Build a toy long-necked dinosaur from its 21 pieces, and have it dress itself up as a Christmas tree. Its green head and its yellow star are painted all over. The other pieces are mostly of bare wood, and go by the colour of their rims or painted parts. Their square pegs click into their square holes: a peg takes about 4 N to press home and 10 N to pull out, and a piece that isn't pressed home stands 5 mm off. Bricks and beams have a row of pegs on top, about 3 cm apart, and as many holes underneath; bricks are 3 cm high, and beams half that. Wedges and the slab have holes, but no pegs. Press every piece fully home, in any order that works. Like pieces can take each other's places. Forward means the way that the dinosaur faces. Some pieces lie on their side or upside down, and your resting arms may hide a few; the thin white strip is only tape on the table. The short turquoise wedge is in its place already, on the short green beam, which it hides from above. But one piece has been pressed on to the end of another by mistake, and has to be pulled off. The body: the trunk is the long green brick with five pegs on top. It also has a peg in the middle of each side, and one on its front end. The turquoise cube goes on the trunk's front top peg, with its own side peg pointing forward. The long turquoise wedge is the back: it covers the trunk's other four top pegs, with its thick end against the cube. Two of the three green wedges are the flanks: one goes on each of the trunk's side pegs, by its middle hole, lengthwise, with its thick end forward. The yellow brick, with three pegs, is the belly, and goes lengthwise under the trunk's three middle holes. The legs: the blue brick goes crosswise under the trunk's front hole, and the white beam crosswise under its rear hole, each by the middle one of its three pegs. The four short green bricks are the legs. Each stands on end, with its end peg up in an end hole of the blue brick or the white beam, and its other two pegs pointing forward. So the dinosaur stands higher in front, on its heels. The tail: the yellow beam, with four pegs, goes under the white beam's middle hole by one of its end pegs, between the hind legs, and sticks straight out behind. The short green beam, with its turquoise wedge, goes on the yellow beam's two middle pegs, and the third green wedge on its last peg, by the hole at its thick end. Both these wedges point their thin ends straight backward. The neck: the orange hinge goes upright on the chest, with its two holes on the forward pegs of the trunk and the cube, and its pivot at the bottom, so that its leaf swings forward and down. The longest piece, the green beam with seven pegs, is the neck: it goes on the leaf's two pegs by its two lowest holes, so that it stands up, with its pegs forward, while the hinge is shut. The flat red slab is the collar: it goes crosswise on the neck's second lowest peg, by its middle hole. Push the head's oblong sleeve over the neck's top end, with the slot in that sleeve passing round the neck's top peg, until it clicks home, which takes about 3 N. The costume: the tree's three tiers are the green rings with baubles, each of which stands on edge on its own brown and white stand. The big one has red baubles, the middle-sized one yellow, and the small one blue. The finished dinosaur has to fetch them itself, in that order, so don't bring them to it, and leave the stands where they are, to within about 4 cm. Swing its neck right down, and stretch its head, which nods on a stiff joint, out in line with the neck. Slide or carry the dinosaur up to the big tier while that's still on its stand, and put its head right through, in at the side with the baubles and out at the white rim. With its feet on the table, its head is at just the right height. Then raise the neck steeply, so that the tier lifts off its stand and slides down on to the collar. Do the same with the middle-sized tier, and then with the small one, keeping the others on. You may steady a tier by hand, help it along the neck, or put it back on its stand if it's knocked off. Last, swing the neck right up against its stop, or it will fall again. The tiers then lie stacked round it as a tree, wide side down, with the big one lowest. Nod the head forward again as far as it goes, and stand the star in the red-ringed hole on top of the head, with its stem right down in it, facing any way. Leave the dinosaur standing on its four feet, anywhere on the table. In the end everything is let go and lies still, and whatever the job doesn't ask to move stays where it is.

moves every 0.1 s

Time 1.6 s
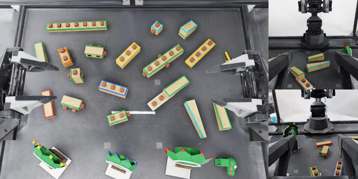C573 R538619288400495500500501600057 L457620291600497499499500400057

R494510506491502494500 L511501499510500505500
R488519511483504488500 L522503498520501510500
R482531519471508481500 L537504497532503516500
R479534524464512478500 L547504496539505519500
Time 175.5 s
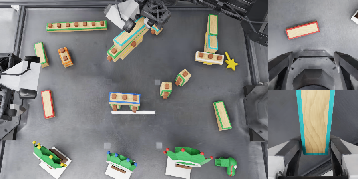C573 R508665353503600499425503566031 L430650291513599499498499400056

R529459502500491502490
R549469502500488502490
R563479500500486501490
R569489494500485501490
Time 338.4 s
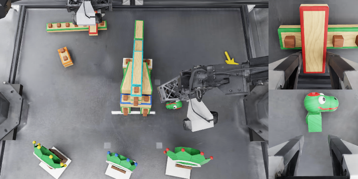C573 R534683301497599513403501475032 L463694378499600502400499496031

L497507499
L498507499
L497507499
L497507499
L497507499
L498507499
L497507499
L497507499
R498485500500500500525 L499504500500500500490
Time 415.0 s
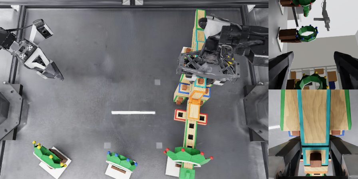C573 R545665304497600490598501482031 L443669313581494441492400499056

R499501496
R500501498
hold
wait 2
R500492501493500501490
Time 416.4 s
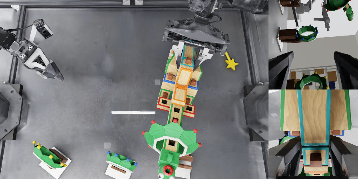C573 R531647309484583447596500471031 L443669313581494441492400499056

R455458515482510508490
R464463512485508507490
R472469509488506507490
R483477505493503506490
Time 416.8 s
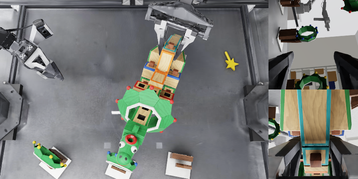C573 R519639313475573437592499462031 L443669313581494441492400499056

R492483502496501505490
R496486500498501504490
R498487500498501503490
R497487500498501504490
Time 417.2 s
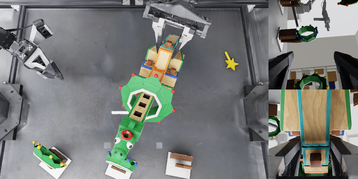C573 R518638313474572436592498462031 L443669313581494441492400499056

R498487500499501504490
R498490500499500503490
R500492500
R500495500
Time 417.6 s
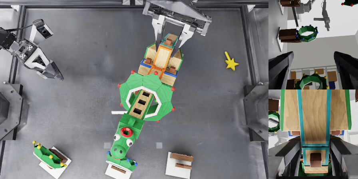C573 R518636314473571435592500461031 L443669313581494441492400499056

R500497499
R500497499
R500498499
R500498499
R495504503505502498490
R489510506509503496490
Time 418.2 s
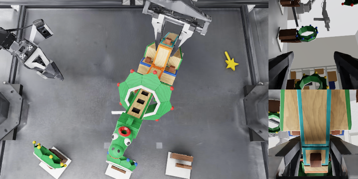C573 R517636315472573437591500460031 L443669313581494441492400499056

R480520510514505493490
R474527512517506491490
R470535514519506489490
R469537516520506488490
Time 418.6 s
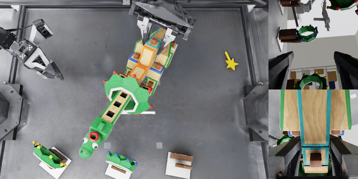C573 R509643319476586455588499452031 L443669313581494441492400499056

R468538517520507488490
R469537518521507488490
R471534517520506489490
R474531516519505489490
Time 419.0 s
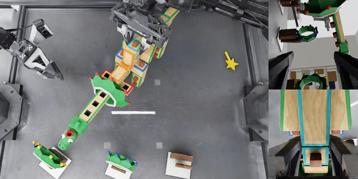C573 R499654325485596476583499444031 L443669313581494441492400499056

R480529513516504491490
R485527511513503493490
R491525507509501496490
R495523505506500498490
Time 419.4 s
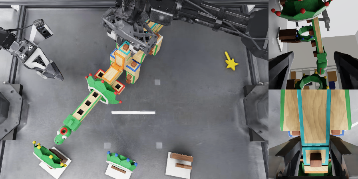C573 R494661328490599487581500441031 L443669313581494441492400499056

R498517504504500498490
R502515502503499497490
R503511502503499497490
R503510501503499497490
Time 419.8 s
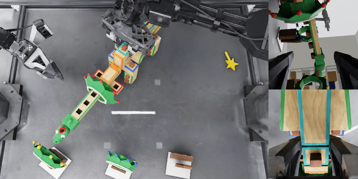C573 R493663328490599488581501441031 L443669313581494441492400499056

R503509501503499497490
R503509501503499497490
R502507501502499498490
R501505500
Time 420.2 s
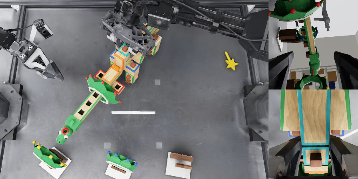C573 R494665328492599490581501441031 L443669313581494441492400499056

R500502500
hold
hold
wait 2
R496500497
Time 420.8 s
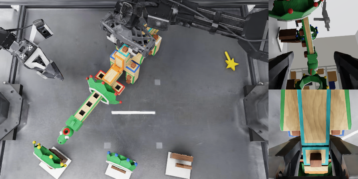C573 R494665328492599490581500442031 L443669313581494441492400499056

R493500494501500499490
R489499491
R486496490502500500490
R486496489
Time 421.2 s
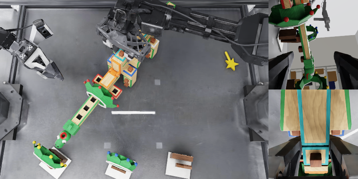C573 R491667325495599491581499442031 L443669313581494441492400499056

R487495488502501500490
R488495485
R489494482501502501490
R489494480
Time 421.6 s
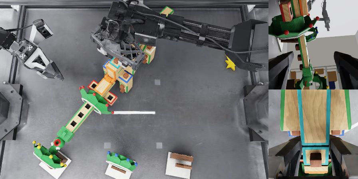C573 R487667319496600492580499440031 L443669313581494441492400499056

R489495479501502502490
R488495479
R488495479501502502490
R488495480501502501490
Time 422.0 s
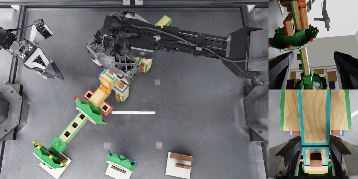C573 R484667312495600493579499438031 L443669313581494441492400499056

R488495480500502501490
R488495480500502501490
R487494480500502502490
R487494479501502502490
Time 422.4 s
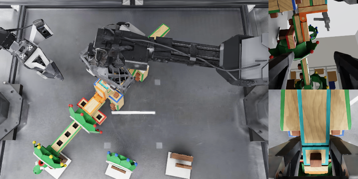C573 R480667304495600493577499436031 L443669313581494441492400499056

R487494479501503502490
R487494479
R487494480500502501490
R488494482
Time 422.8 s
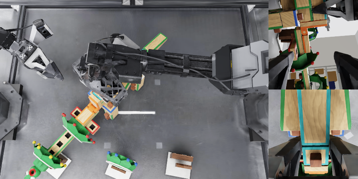C573 R476667297495600493575499434031 L443669313581494441492400499056

R488493485500502502490
R492493491
R495492497
R497493501
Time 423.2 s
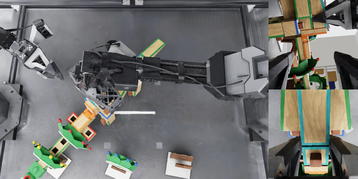C573 R474667293495600493575499433031 L443669313581494441492400499056

R498493503
R498487503495501506490
R498479503490501510490
R502467503485501515490
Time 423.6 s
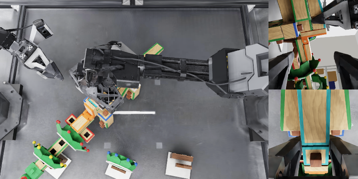C573 R474668292491599486574498433031 L443669313581494441492400499056

R505457507482500519490
R516450511482501520490
R527448514483502518490
R537447516484502517490
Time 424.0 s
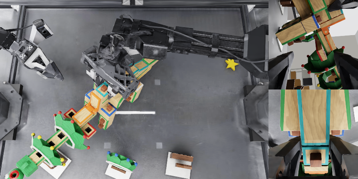C573 R480656296473591467575498433031 L443669313581494441492400499056

R540448517485502517490
R540450516485502516490
R539452515485502515490
R532460511487501513490
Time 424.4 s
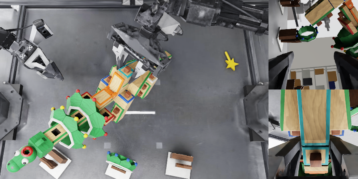C573 R494643302459579455574500433031 L443669313581494441492400499056

R525467507489501511490
R514478502492501507490
R505484499495501505490
R501489497497500504490
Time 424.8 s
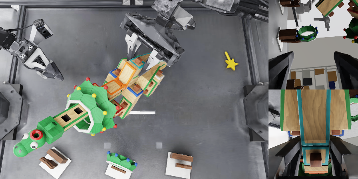C573 R499639304455574450573499432031 L443669313581494441492400499056

R500490497498500503490
R500489497498500503490
R500489497498500503490
R499491498498501503490
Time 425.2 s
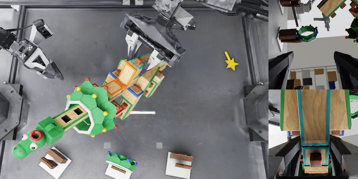C573 R499637303454573449574499432031 L443669313581494441492400499056

R499495499
R500497500
hold
hold
hold
